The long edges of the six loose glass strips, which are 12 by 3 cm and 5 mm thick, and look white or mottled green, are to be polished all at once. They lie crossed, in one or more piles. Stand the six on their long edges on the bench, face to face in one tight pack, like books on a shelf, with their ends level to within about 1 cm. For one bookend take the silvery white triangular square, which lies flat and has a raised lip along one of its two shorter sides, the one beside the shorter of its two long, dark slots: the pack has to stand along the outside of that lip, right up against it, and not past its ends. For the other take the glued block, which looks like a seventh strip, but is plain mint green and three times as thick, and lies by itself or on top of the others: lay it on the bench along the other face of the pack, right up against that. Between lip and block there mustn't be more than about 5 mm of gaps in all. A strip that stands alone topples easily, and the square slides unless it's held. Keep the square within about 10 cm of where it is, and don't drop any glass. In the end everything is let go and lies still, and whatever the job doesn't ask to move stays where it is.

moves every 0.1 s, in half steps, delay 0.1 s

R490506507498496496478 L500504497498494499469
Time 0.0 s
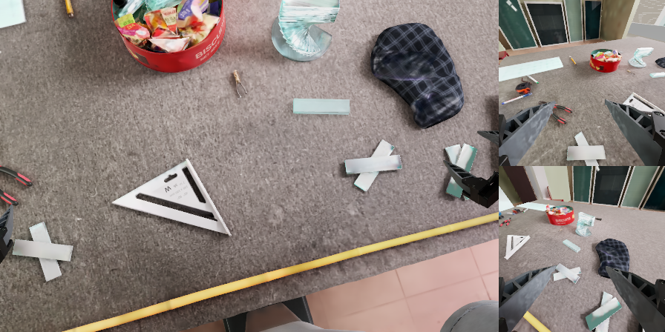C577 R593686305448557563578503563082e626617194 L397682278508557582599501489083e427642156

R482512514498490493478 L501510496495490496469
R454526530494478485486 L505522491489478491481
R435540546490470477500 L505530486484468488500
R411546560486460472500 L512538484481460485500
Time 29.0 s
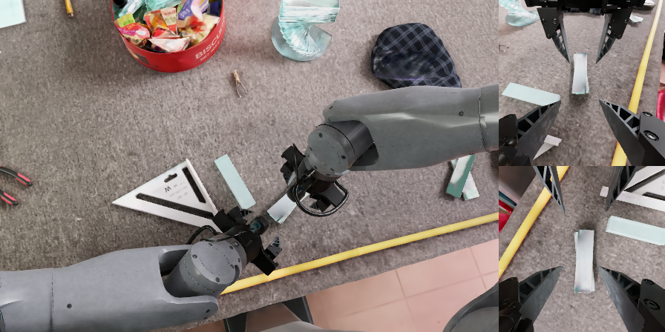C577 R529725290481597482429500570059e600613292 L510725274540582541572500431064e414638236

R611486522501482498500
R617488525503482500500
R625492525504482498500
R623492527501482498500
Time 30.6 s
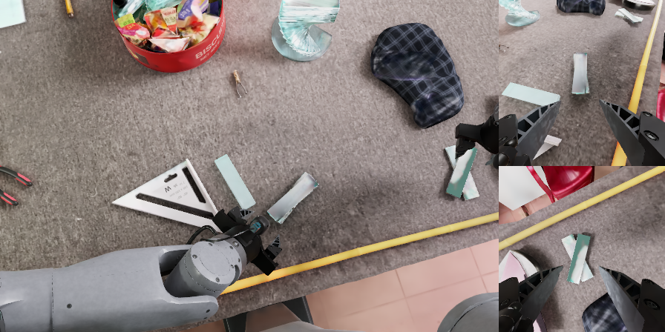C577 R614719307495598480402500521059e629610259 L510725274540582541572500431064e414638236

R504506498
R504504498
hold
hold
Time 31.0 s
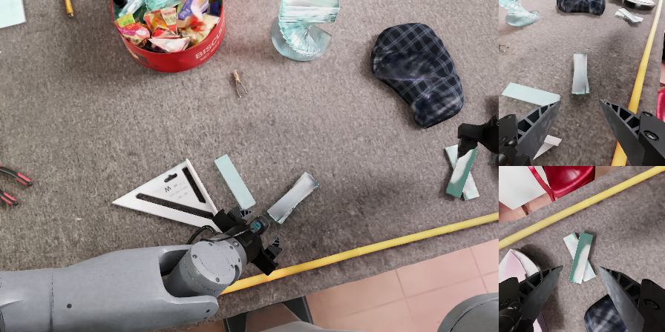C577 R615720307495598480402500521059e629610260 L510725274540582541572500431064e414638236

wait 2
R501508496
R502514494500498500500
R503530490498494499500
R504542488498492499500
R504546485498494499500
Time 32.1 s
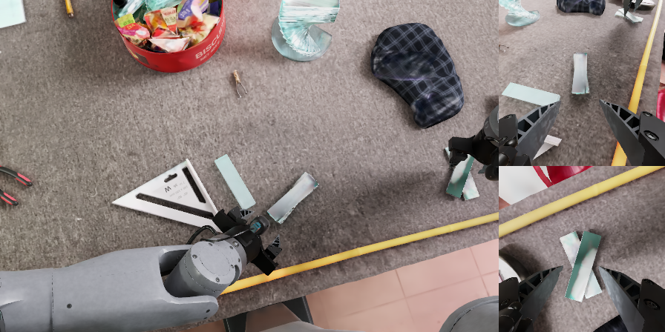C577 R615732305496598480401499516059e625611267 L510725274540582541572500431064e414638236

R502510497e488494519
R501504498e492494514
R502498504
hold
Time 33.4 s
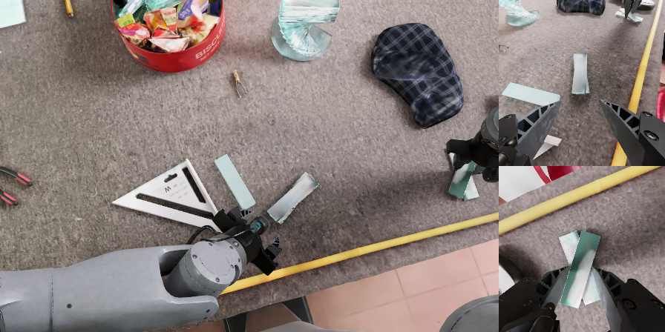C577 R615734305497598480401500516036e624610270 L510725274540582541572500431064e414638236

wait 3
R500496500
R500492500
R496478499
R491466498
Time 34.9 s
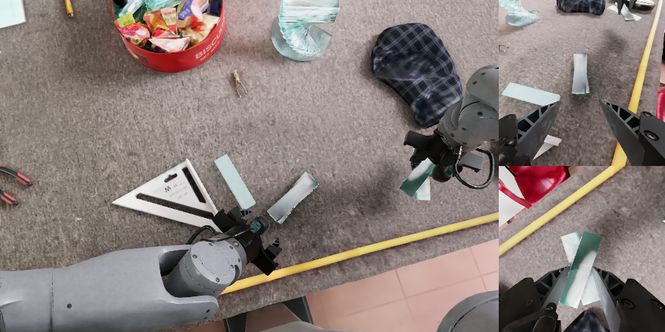C577 R586723302491598481408500540035e623606270 L510725274540582541572500431064e414638236

R372498483500524500490
R372498483497524500490
R371500484499522502490
R371500484500522500490
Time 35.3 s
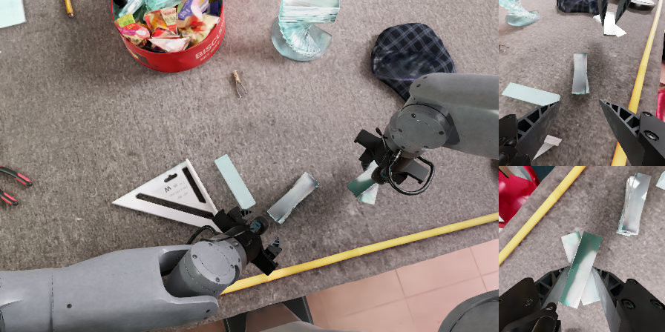C577 R561723300488598483419500559035e614605281 L510725274540582541572500431064e414638236

R376502481500522500490
R383504481499518502490
R409508483499512502490
R431510488499508502490
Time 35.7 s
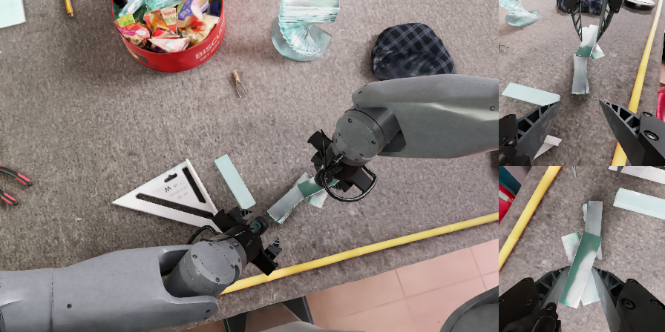C577 R538723297485598486430500571035e603607290 L510725274540582541572500431064e414638236

R463510492
R481508495
R493504500
R494500501
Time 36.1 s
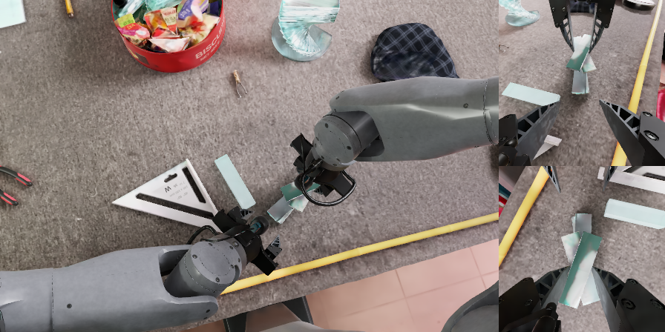C577 R532725296485598485432500573035e598610293 L510725274540582541572500431064e414638236

R496498502
R497498500
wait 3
R495500496
R492502494500498500490
R483504482500494500490
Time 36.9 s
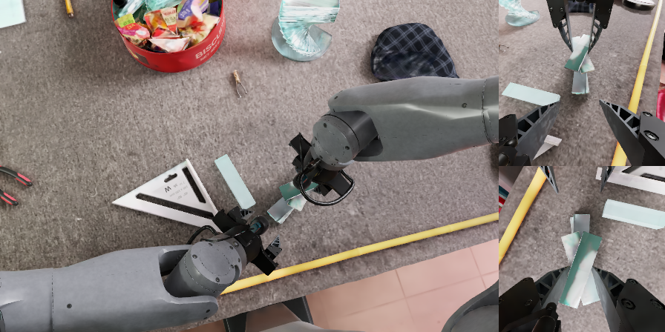C577 R531725296484598486432500573035e597610293 L510725274540582541572500431064e414638236

R475504476500494500490
R475508473500494500490
R477510475500494500490
R485512481
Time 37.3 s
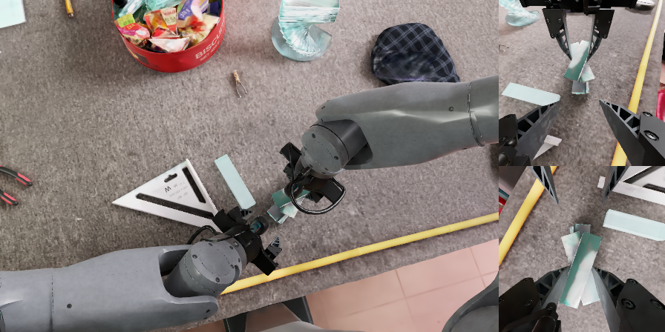C577 R527726292485598486430499571035e594611295 L510725274540582541572500431064e414638236

R490512487
R496510495
R498508499
hold
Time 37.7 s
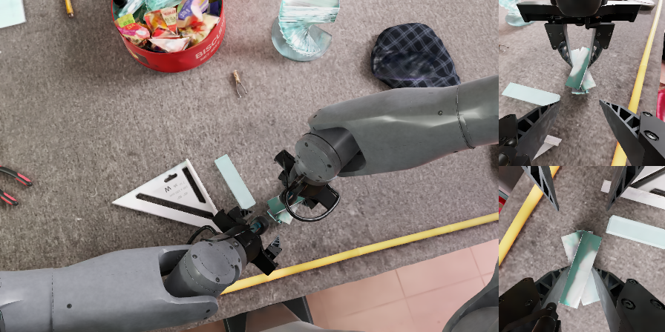C577 R525728290485598485429500570035e592613296 L510725274540582541572500431064e414638236

hold
hold
hold
R500500500500498500540 L500500500500500500518
R500500500500498500540 L500500500500500500518
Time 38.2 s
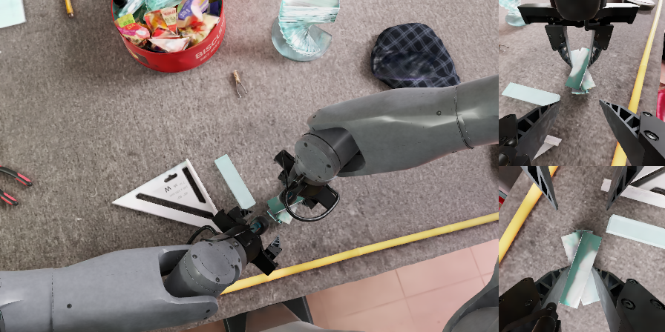C577 R525729290485598485429500570036e592613296 L510725274540582541572500431068e414638236

R500500500500500500540 L500500500500500500511
R503500500498500499525
R503500500500500500510
hold
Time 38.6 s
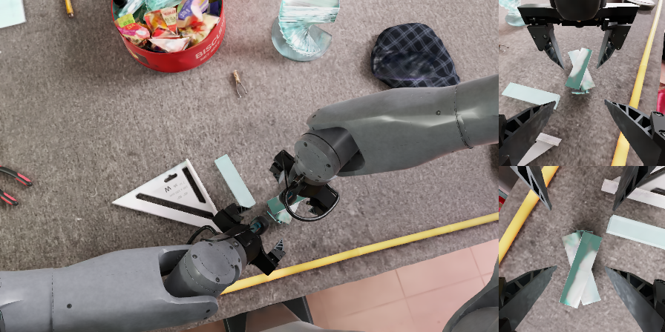C577 R525729290485598485428500570080e592613296 L510725274540582541572500431082e414638236

hold
hold
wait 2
R502500501497500500500
R505502506494500505500 L504502505499500502500
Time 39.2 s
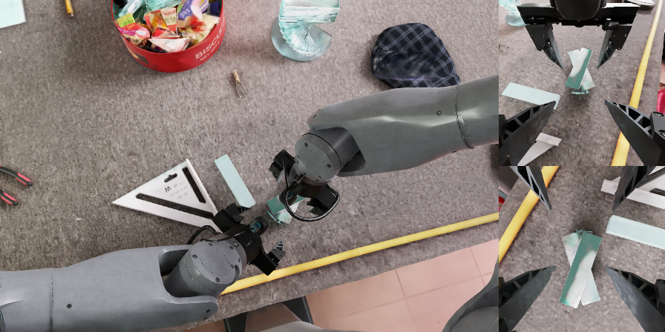C577 R525729290485598485428500570082e592613296 L510725274540582541572500431082e414639236

R509506512491500508500 L507502508
R518510516486500512500 L520502523498500503500
R522512517482500517500 L528502532496498505500
R526514522481502518500 L543502543496498505500
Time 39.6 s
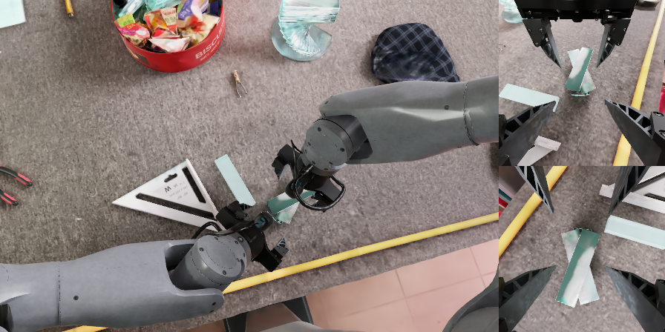C577 R526729292477595477427499568082e594614294 L512725276538583540573500431082e417640239

R527514521479504517500 L549506545495498506500
R524514518482502514500 L544512544496498505500
R519512517486502512500 L536516535498498503500e541528522
R513508513491502508500 L522526524e531528509
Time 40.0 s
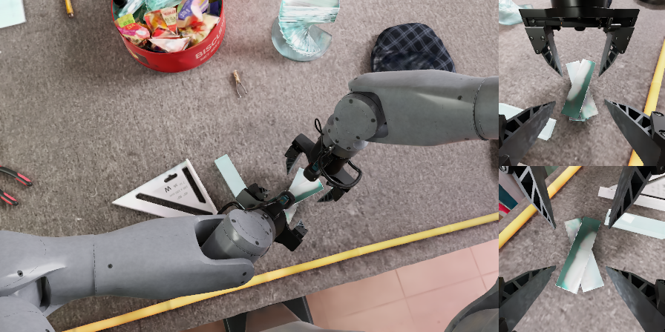C577 R531731296466587465428500569082e597617293 L520727284534586538574500432082e426643247

R508506509494500505500 L519528517
L513528513
L512526514
L508520509
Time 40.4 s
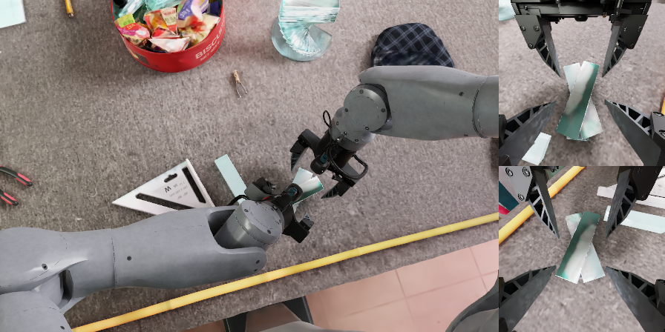C577 R532732297463585462428500569082e597619293 L523732288534586537574500433082e430647248

L506514505
L504506501
hold
hold
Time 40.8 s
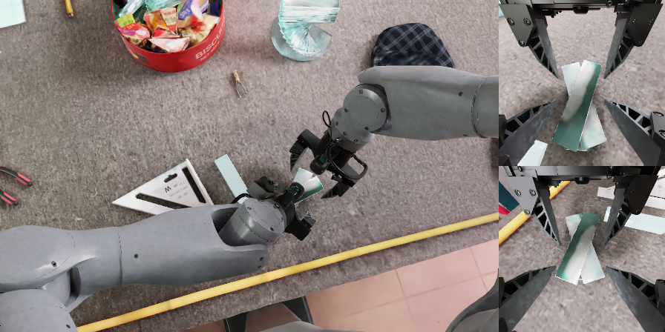C577 R532732297463585462428500569082e597619293 L524735289534587537574500433082e432648249

hold
R499500502500498500460 L500502500500498500460
R499500502500496500460 L500502500500498500460
R496500502500494500460 L500504500500498500460
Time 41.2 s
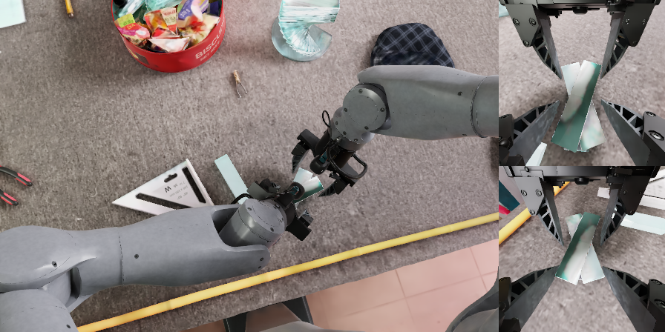C577 R532732297464585461427500569061e597619293 L525735289534586538574500433060e432648249

R497500500500492500460 L499504502500498500460
R499500502500494500462 L497504500499496502462
R499500502500496500471 L497506500499496502470
R500502500500498500471 L497506500500498500470
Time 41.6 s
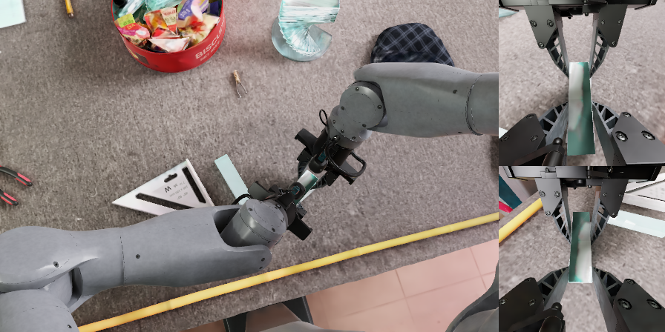C577 R531732298465585460425500566031e595619293 L525735289533586538575500434031e432649249

R500502500500498500471 L496506499500500500470
L497506498
L497506498
L497506498
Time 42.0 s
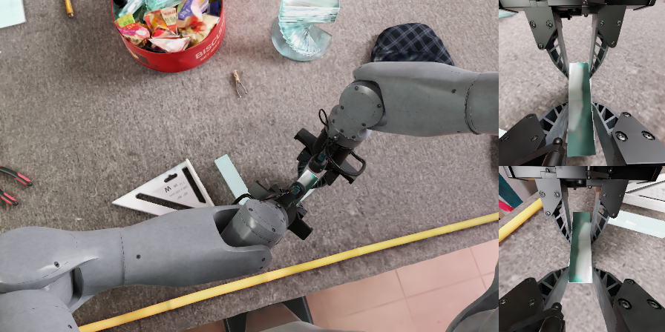C577 R531732298465585460424500565031e595620294 L525735289534586538575500434031e433649249

L494506498
L494506498
L497506498
L497506498
L497506498
L494506498
L494506498
L497506498
L497506498
L496506499
L494506498499498502514
L494506498499498502509
L497506498499498502507
L497504498
L494504498
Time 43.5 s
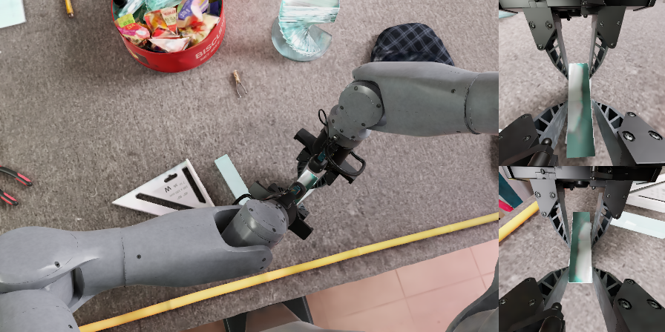C577 R531732298465585459424500565031e595620294 L525735289533586539576500434039e433649249

L494506498
L497504498
L497504498
L497504498
L497504498
L497504498
L497504498
L497504498
L497504498
L497504498
L497504498
L497504498
L497504498
L497504498
L497504498499500502461
L497504498499500502461
L497504498499500502470
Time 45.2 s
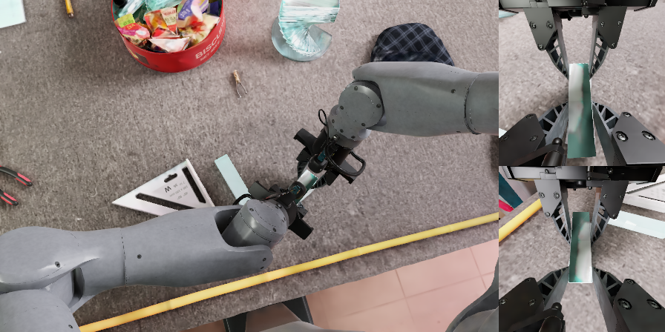C577 R531732298465585459424500565031e595620294 L525735289533586539576500435031e433649249

L497502498499500502470
L497502498499500502470
L497502498
L497502498
L497502498
L497502498
L497502498
L497502498
L497502498
L497502498
L497502498
L497502498
L497502498
L497502498
R500500500500500500526 L497502498
R500500500500500500526 L497502498
R500498500500500500522
R499498502500500500505 L497502498
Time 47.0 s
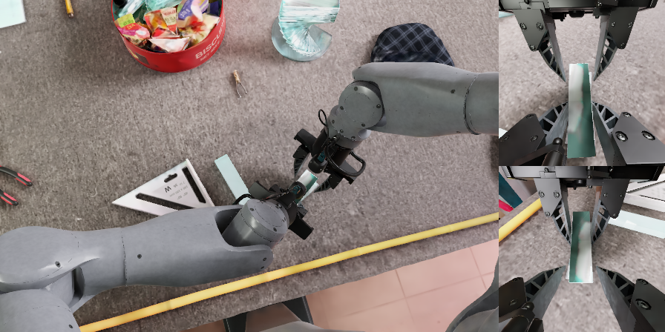C577 R531732298465585459424500565052e595620294 L525735289533586539576500435031e433649249

L497502498
L497502498
L497502498
R500498503
R504496505 L497502498
R513492515 L497502498
R523488525 L497502498
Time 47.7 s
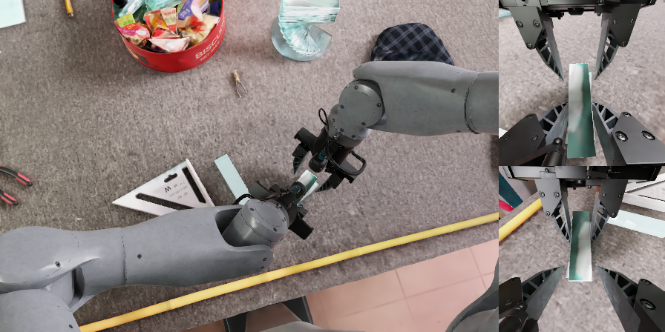C577 R532732298465585459424500565055e595619293 L525735289533586539576500435031e433649249

R533482536505502504500
R538478536510502507500 L497500498
R537474521517502518500 L497496498
R532470502523502525500 L497490498
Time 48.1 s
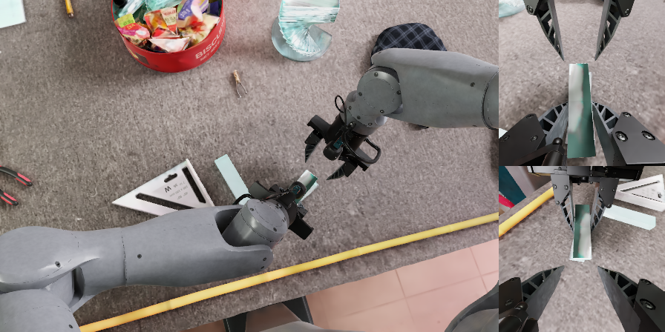C577 R538728304462585464424493565055e601617290 L525735289533586538576500435031e433649249

R529466482529504535500 L498478499498500499490
R525460474534506541500 L502466504498500496490
R527460468536506542500 L507450508499500492490
R527460468536506542500 L509442512499500489490
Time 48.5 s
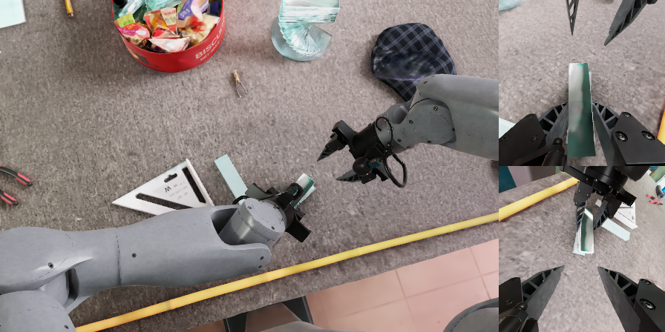C577 R542721302441579483430460559055e617614277 L524732287532588535576498435031e431648248

R520466467536506542500 L508440509497500488490
R514472465534506541500 L507440510497500488490
R498482463534506541500 L508444509499500489490e482490491
R487488465534506541500 L507448510497500490490e486494489
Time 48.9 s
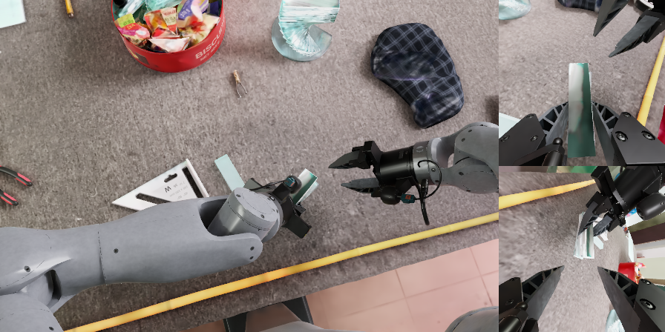C577 R544714298419558505450425543055e628615262 L524724287538587531575491435031e427644248

R476496459532502540500 L510460507499500492490
R469500458534500538500 L508470509500500493490
R466504459530498533500 L508480506
R469506461525498529500 L507484508
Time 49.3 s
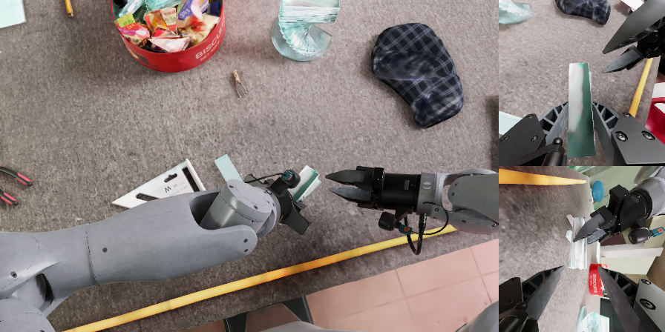C577 R538710293406528520476405521055e625620265 L524719287541587529575486435031e425644246

R478506470515498519500 L508486506
R484506478509498512500 L508486506
R493500492505500506500 L508486506
R498502496 L508486506
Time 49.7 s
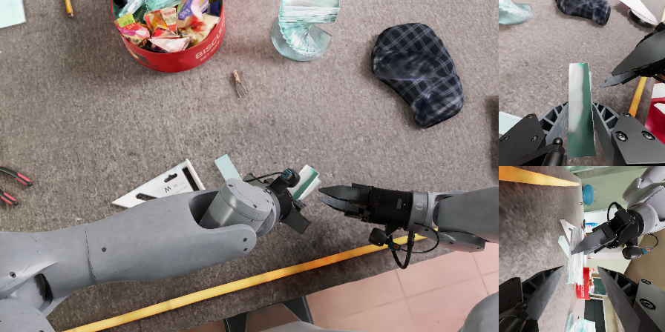C577 R535711288403513522489401510055e620627271 L524719288541587529575486435031e425643246

L504490505
L502494504
L500496503
hold
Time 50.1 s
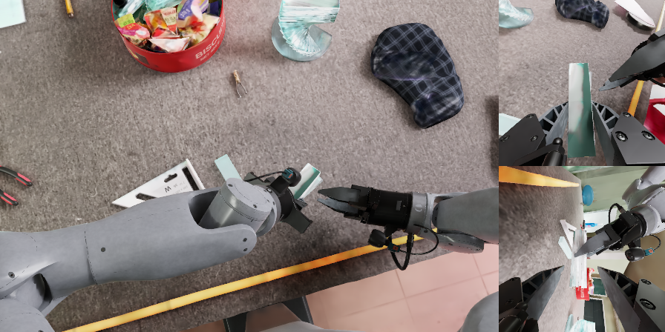C577 R535711288403513522489401509055e620627271 L525717288542586529575486435031e425643247

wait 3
R497502500
R494502501
R487502500
R482504501
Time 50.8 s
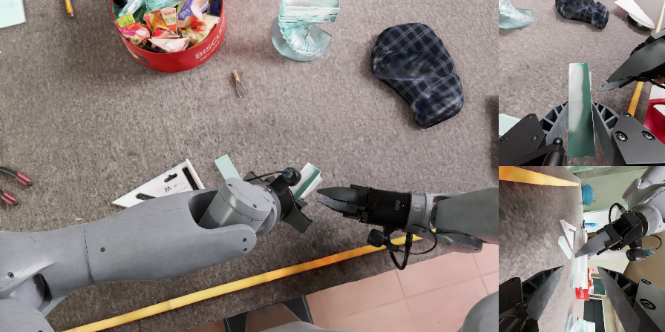C577 R534711288403512522489401509055e619628271 L525717288542586530575486435031e425643247

R476506502
R472508501
R473506499
R477506497
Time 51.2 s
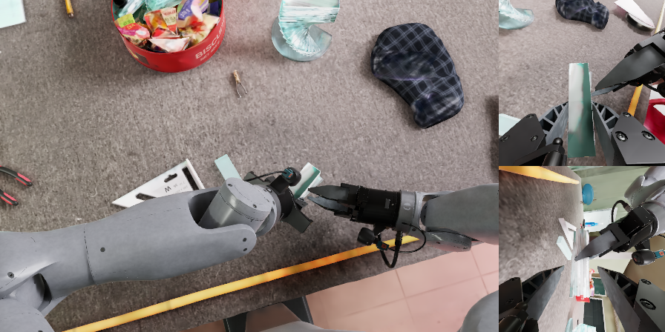C577 R529712289403512522490401509055e618630273 L525717288542586530575486435031e425643247

R486504499
R488502499
R496502499
hold
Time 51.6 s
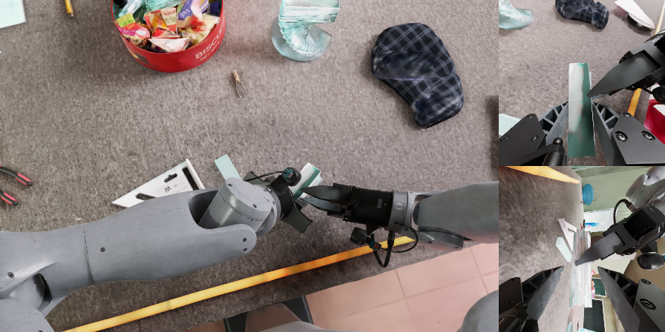C577 R527713289403512522490401509055e616631274 L525717288542586530575486435031e425643247

hold
hold
hold
R500500500500498497460
R500500500500498497460
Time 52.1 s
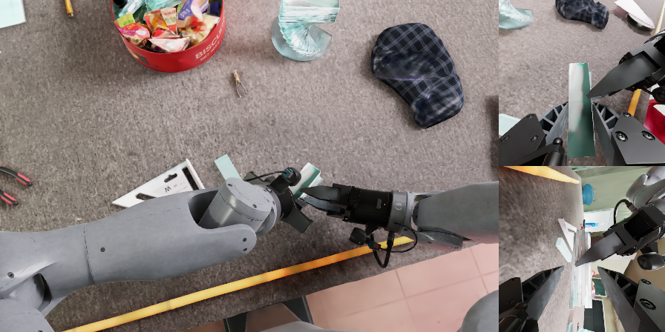C577 R527713289403513522489401509049e616631274 L525717288542586530575486435031e425643247

R500498500500500500460
R501502498500500500471
R501502498500500500471
R498500499500500500472
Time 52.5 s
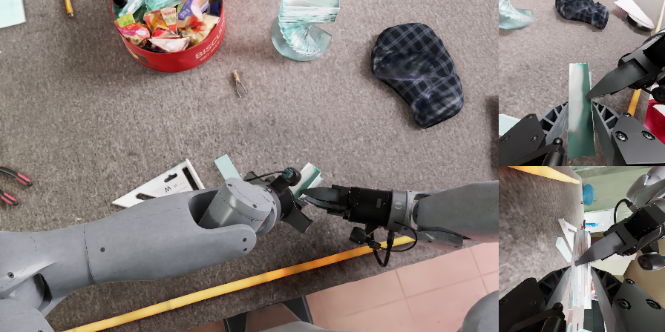C577 R527713289403513521489401509030e616631274 L525717288542586530575486435031e425643247

R498500499
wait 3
L500500500500500500530
L500500500500500500530
L500500500500500500525
L501502498500500500507
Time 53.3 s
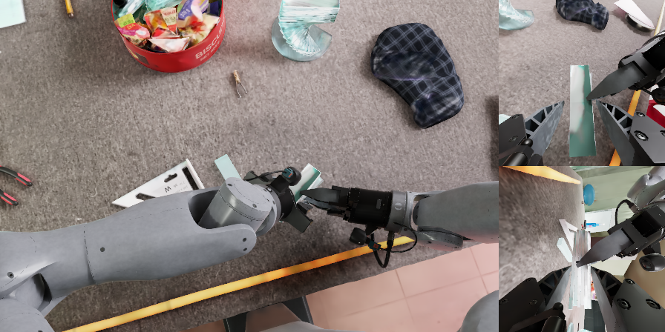C577 R527713289403513521488401509030e616631274 L525717288542586530575486435056e425643247

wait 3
L498500499
hold
L495488494
L489478491
L479462489
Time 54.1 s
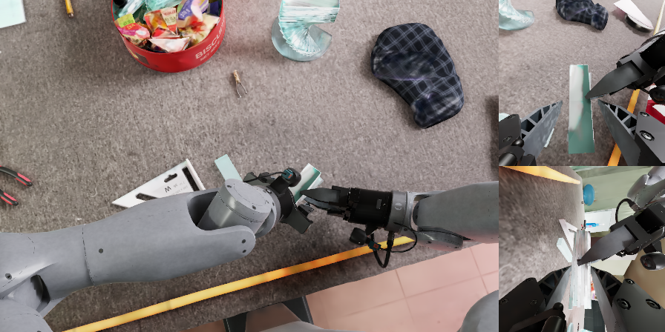C577 R527713289403513521489401509030e616631274 L524716288542586530575486435059e424642246

L471452488
L451454488503498502500
L436460488503496502500
R496502502493506500490 L407472489503492502500
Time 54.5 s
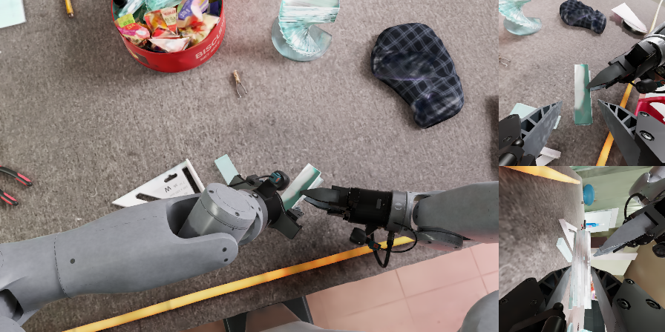C577 R527713289403513521489401509030e616631274 L517707285542586531575487436059e417638241

R490502503487512500490 L389480493506490502500
R480502500478520503490 L374490494505488504500e437462388
R473502499469528504490 L370494491505486504500e449460383
R465502496464532505490 L369494493505484504500
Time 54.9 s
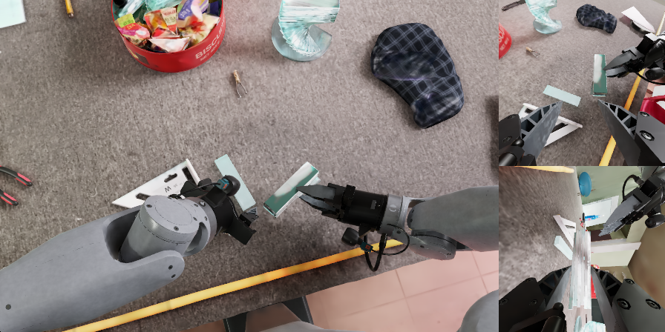C577 R524713290406515532492403522030e616632274 L496703283539585536579490440059e405629223

R464502495461534505490 L370494491505486504500
R461504495459534504490 L369494493505486504500
R459502494459536504490 L366494493504486505500
R459500494461536505490 L365494495505486506500
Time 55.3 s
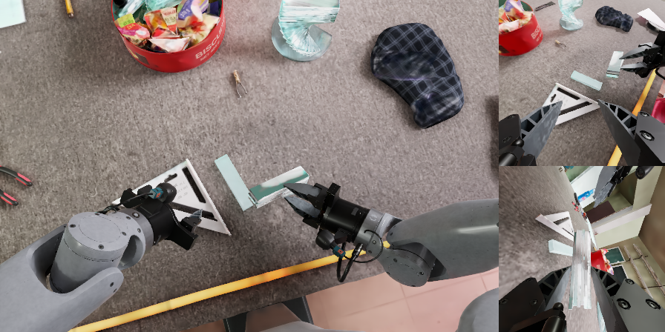C577 R518715292417525550503413549030e615635273 L472702282534584542584493446059e400619202

R458500493460534507490 L362494495506484505500
R458502493460534507490 L364494494505484504500
R456498494460534507490 L362494492505484504500
R455498493460534507490 L378494495505486504500
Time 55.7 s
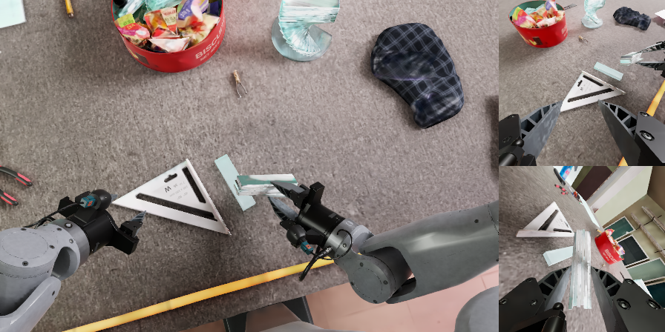C577 R511716292432539562522430568030e611640274 L447701280529583548588497453059e401611186

R455496496462536506490 L390496496504488505500
R454496495462536506490 L426496498503492502500
R452498493461534508490 L449496501503494502500
R452496496461534508490 L477496500e500488500
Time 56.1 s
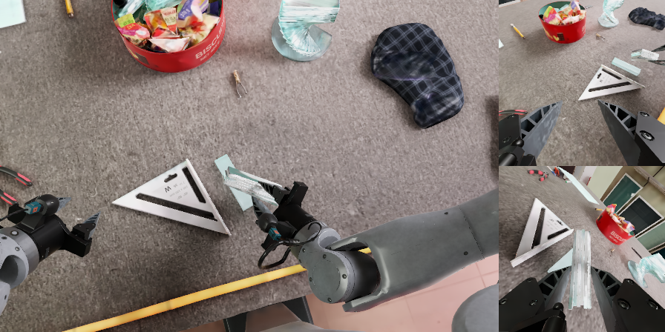C577 R504717292449556565544452576030e605648274 L429700279525582552591499458059e403608179

R453496499461536508490 L487498500e499488504
R453496499461536508490 L496504495
R453498499462536506490 L498504496
R454498500462536506490 L496500499
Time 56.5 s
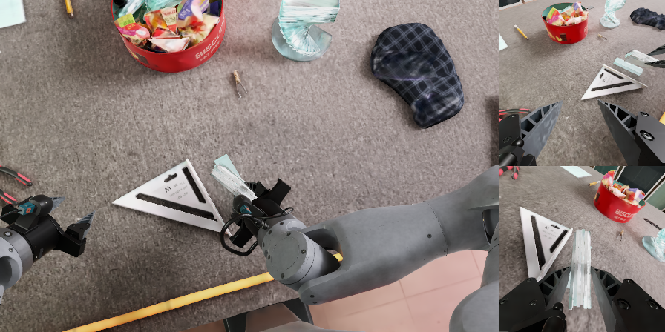C577 R497718292464573558565476572030e596656274 L427700279524582553591500459059e403606179

R452498501462536506490
R458502503467534507490e444536487
R462506504471530505490e451528488
R476514499479520504490
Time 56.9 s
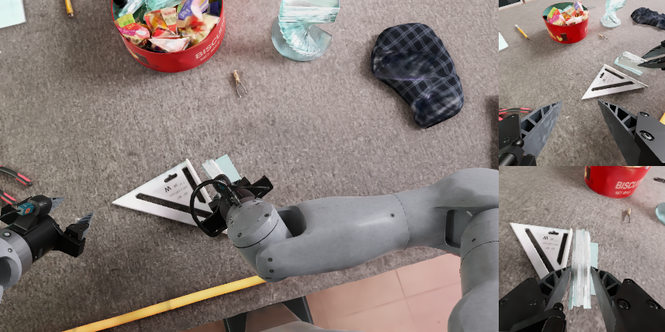C577 R490718292475586545582494557030e585662273 L427700279523582553591500459059e403606179

R482516501489510504490
R493516500494504501490
R498512499
R498506499
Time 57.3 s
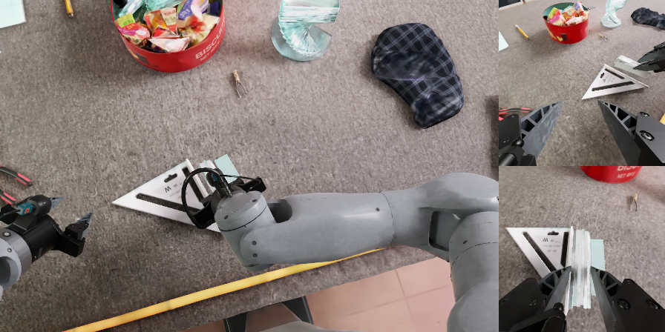C577 R488721292477589540586499551030e581665272 L427700279523582553591500459059e403606179

hold
hold
hold
hold
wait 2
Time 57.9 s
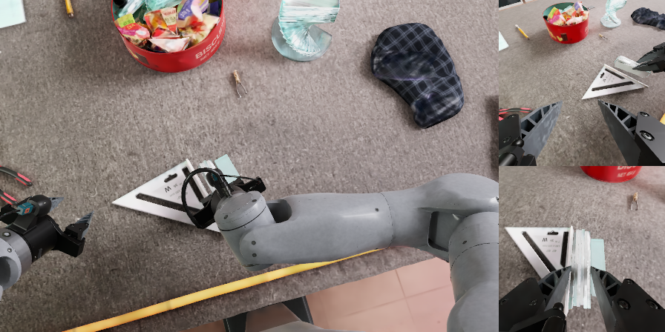C577 R487722292477589540586499551030e581665272 L427700279523582553591500459059e403606179

hold
R498502499500500500508
R498504499
R497508498
R497514498
R494518495
